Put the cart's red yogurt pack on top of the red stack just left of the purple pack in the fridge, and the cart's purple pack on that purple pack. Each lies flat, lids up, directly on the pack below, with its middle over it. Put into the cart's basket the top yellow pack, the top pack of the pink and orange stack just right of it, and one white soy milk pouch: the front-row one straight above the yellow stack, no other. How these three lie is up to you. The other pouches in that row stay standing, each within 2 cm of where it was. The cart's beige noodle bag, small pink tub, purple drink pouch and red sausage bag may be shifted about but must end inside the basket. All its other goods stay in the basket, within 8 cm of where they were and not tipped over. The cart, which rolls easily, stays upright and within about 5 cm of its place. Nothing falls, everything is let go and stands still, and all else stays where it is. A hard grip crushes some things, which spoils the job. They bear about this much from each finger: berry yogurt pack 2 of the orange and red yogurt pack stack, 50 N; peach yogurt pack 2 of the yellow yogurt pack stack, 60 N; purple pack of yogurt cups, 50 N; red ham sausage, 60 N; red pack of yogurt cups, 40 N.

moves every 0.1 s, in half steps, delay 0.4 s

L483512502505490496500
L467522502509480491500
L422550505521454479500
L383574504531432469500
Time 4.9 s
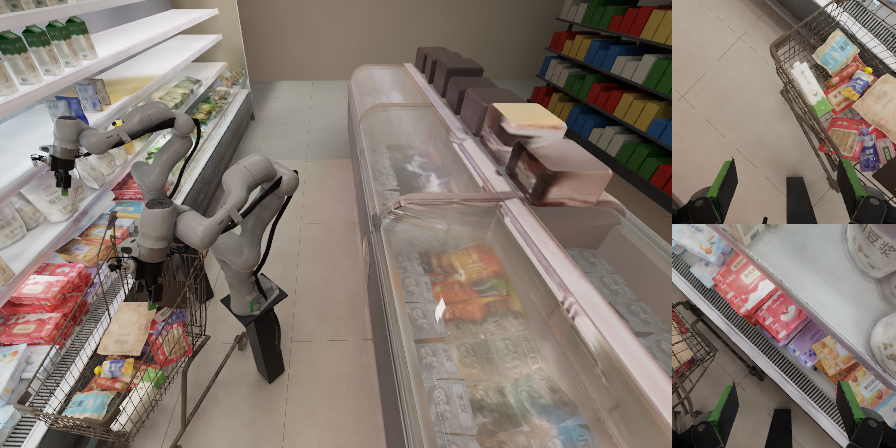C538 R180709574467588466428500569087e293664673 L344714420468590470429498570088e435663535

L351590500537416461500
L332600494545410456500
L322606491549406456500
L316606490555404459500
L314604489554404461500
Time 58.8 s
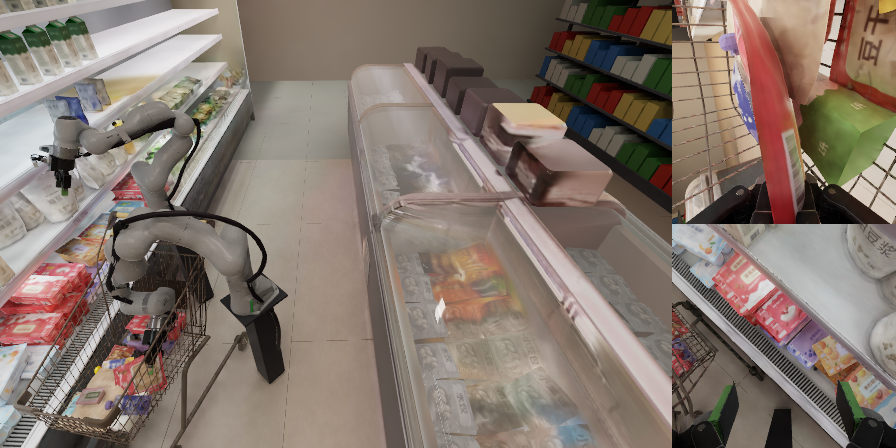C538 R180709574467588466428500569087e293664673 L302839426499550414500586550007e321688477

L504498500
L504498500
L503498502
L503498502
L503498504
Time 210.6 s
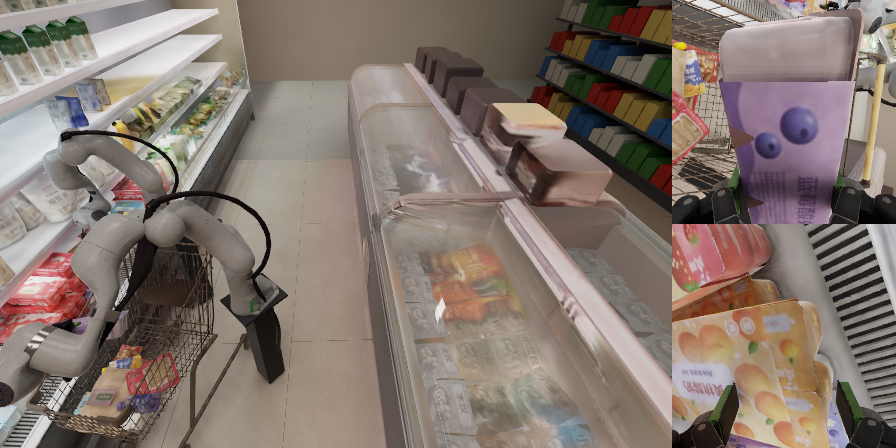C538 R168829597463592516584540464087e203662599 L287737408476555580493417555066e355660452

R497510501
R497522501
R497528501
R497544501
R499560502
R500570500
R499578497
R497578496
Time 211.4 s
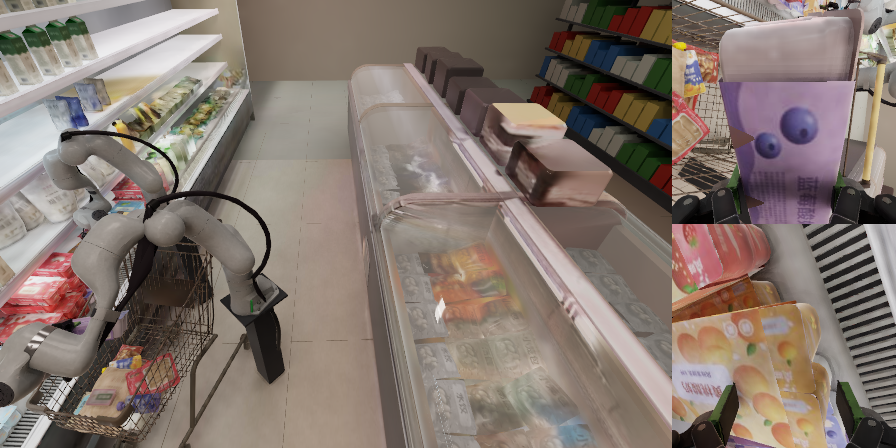C538 R169829598463591516584541465087e203662598 L287737408476555580493417555066e355660452

R497584496
R512582500500504496500
R524580502500504496500
R537578504498504495500
R550576505499504493500
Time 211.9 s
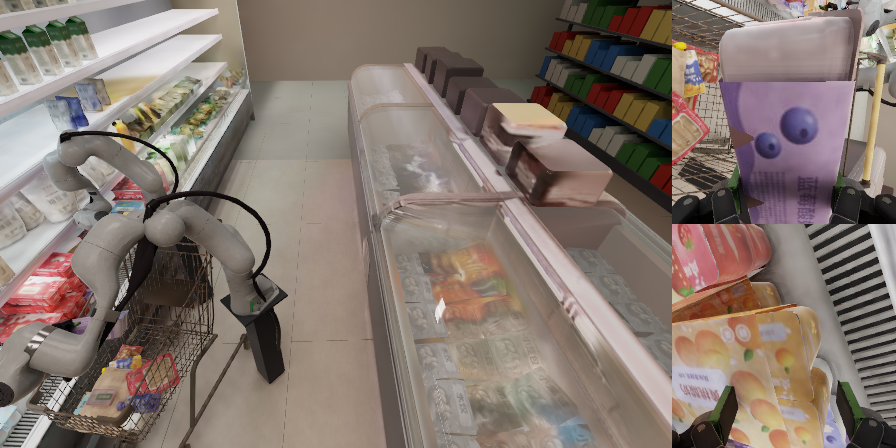C538 R169831598461591516584542465088e202663598 L287737408476555580493417555066e355660452

R564574508499506490500
R577574510500506488500
R589574513499506486500
R603576516498508483500
R612578516499508481500
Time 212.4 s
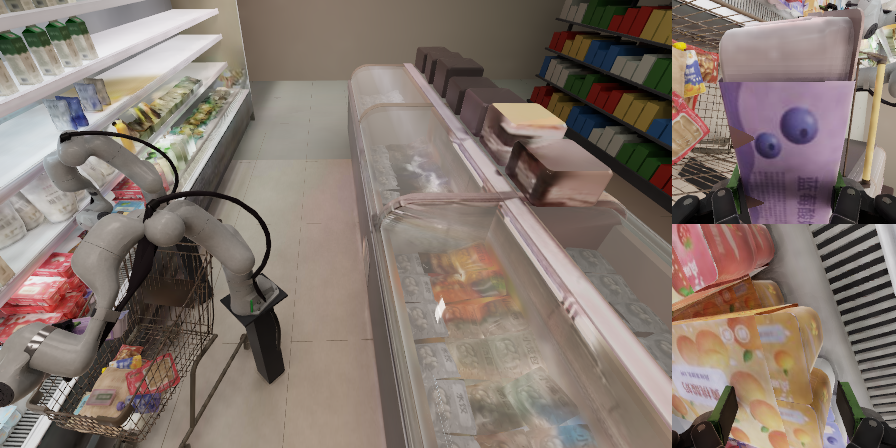C538 R168831598457589516582546466088e202663598 L287737408476555580493417555066e355660452

R617578519498508478500
R622576519497510476500
R617574519497510476500
R619572520498510474500
R619572520498510474500
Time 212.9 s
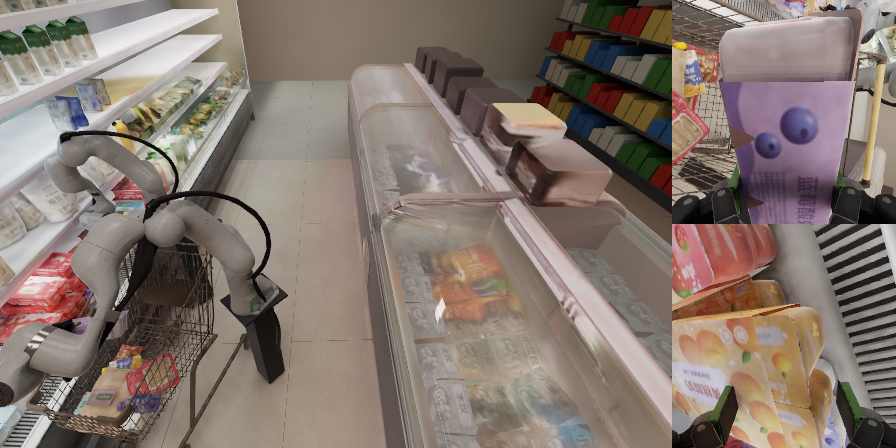C538 R169831598453587515581550467088e202663597 L287737408476555580493417555066e355660452

R619568520498510474500
R619566520498510474500
R615564520498510474500
R616566518498510474500e465548476
R608570516497510476500
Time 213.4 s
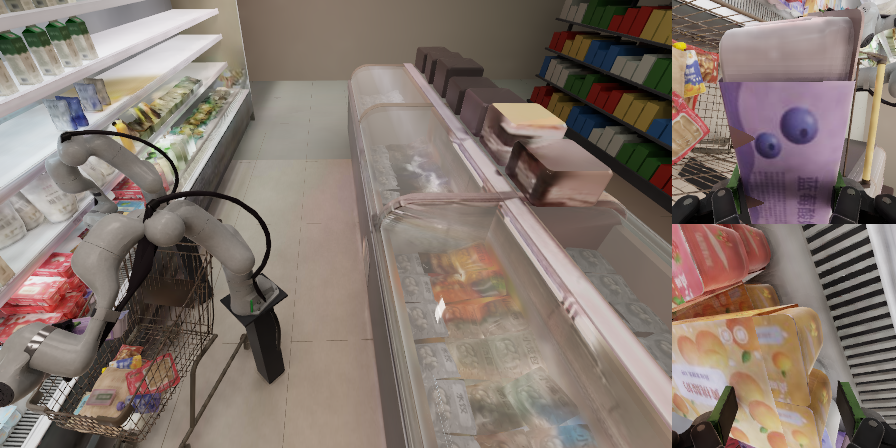C538 R173831599452587515580550468088e203663597 L287737408476555580493417555066e355660452

R592568515499510477500e463550475
R591572514499510477500
R500500500500500500500
R500500500
R500498500
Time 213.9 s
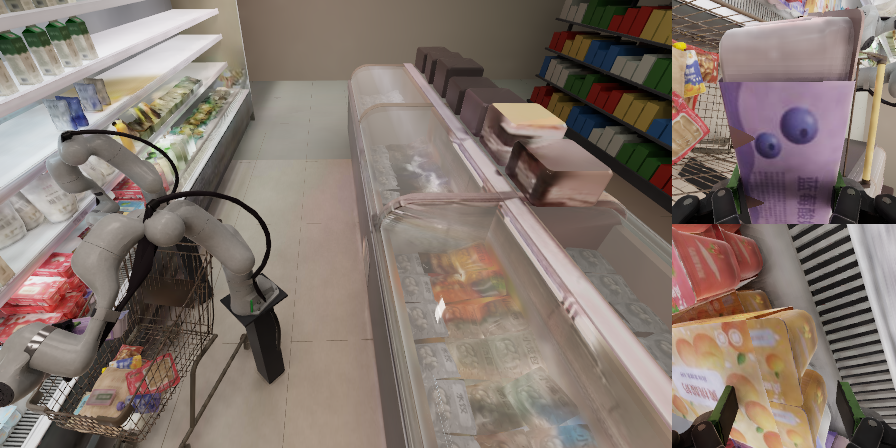C538 R177831600454587515581549467088e204662597 L287737408476555580493417555066e355660452

R507502499
R505504498
R504504497
R502502497
R502502497
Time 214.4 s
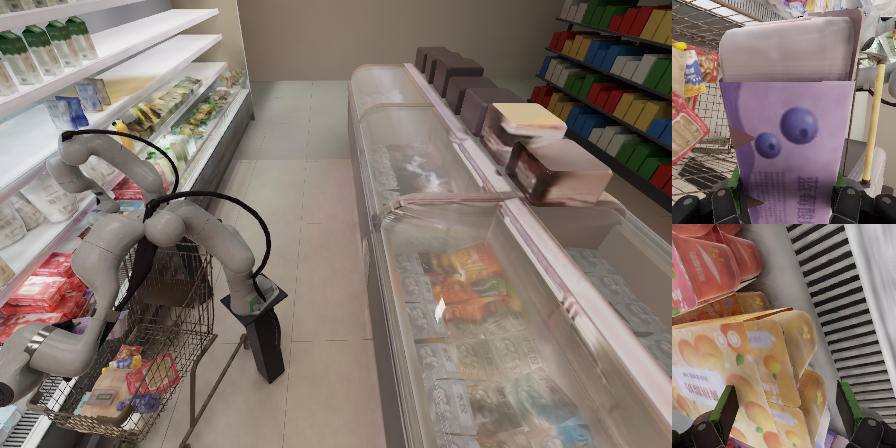C538 R177831600453587515581549468087e204662596 L287737408476555580493417555066e355660452

R502502497
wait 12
R501500494501508503500
R505498491504514505500
R508494482512530511500
R511490472518540517500
R506494464524546522500
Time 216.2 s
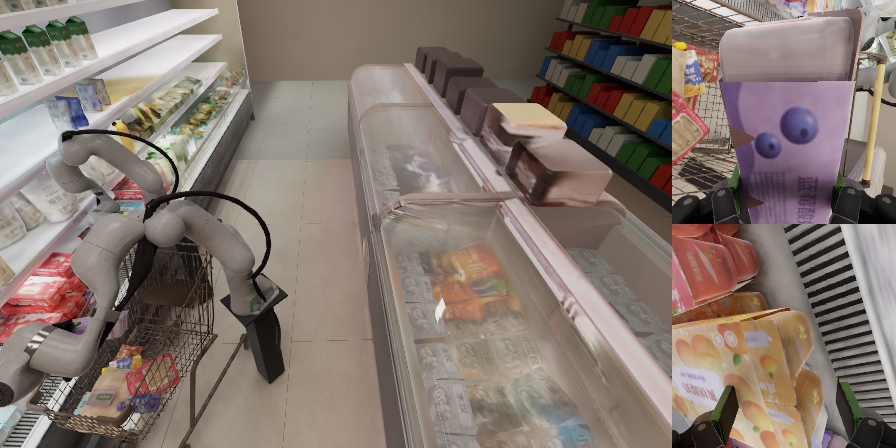C538 R178831600454587515581549468087e205662596 L287737408476555580493417555066e355660452

R500500463529548523500
R495510468531550522500
R493522476534552521500
R493532480536554518500
R495540481537556516500
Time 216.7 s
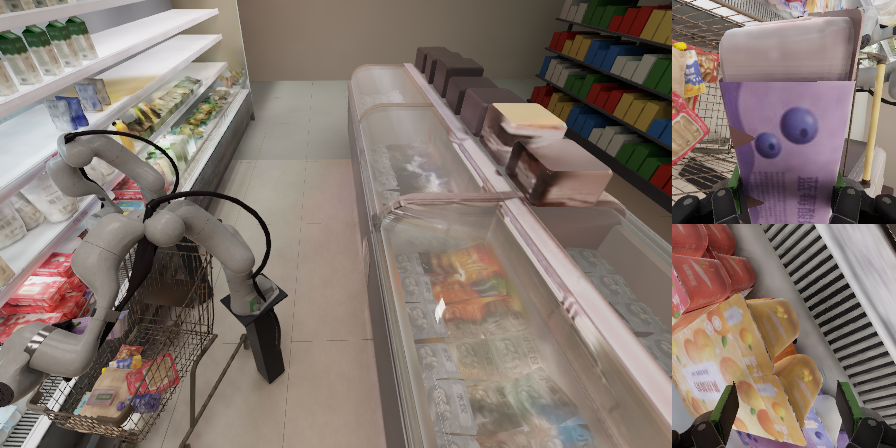C538 R179829594453582533566557452087e209663590 L287737408476555580493417555066e355660452

R496544479537556516500
R496544477537554516500
R499542486543544517500
R499538493550536516500
R503536504560522515500
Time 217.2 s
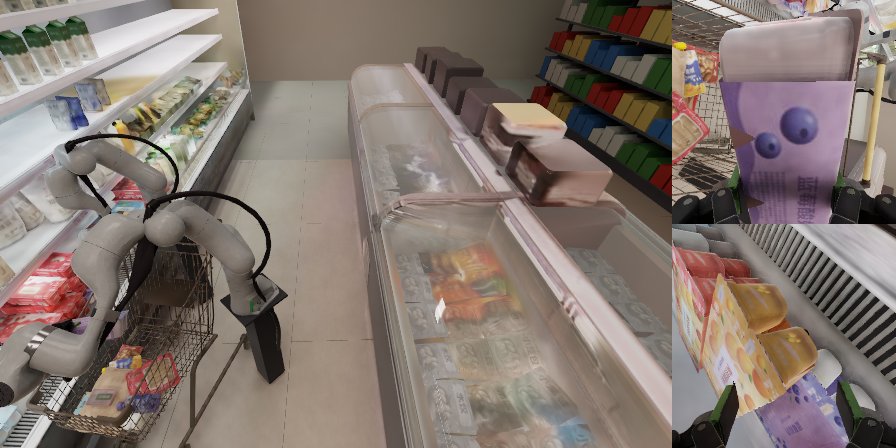C538 R178827586458567562536574444087e212670579 L287737408476555580493417555066e355660452

R505534507566512513500
R505534512567508514500
R501532514569506515500
R501528514559506512500
R501526514549506507500
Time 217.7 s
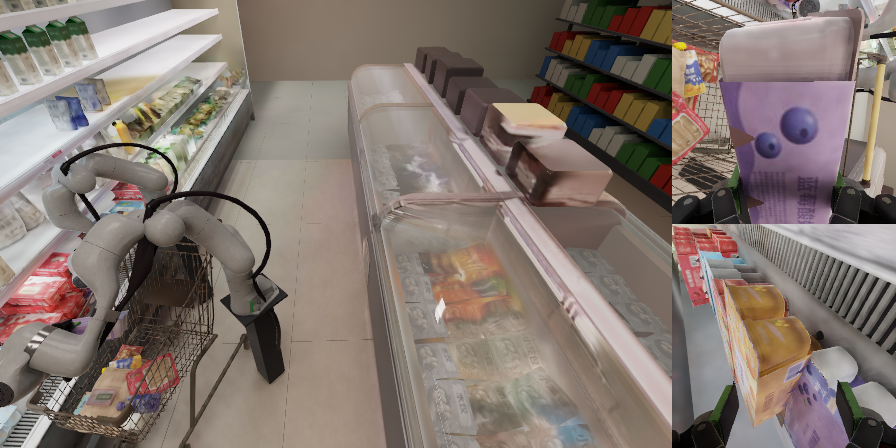C538 R176829582468540586510592462087e211691566 L287737408476555580493417555066e355660452

R504522514531506501500
R505516516520508497500
R506508517514508496500
R508502518512508495500
R510500519511508492500
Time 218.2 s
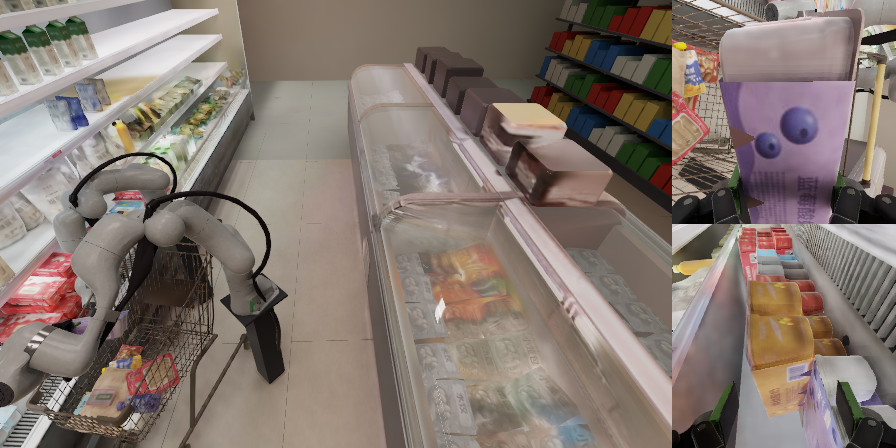C538 R175831582465510593500599489087e215712557 L287737408476555580493417555066e355660452

R512504520511508492500
R510506519510506494500
R506508515506504497500
R502508508
R501504503
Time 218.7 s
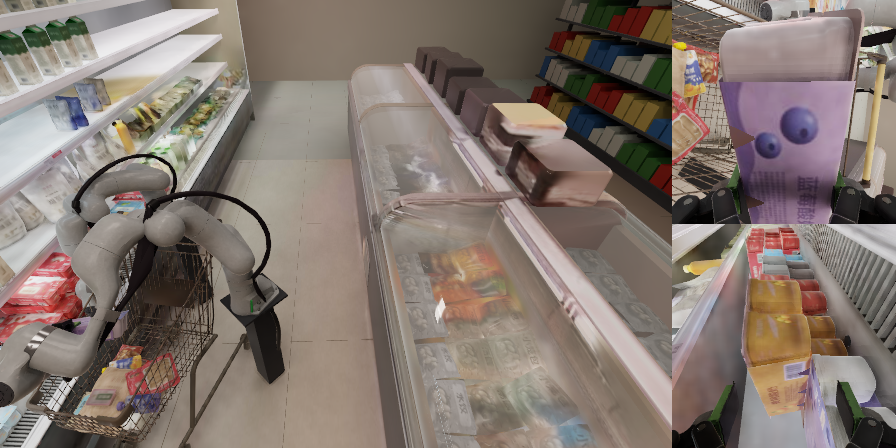C538 R175831582467506594500600494087e216717557 L287737408476555580493417555066e355660452

hold
R499496497
hold
hold
hold
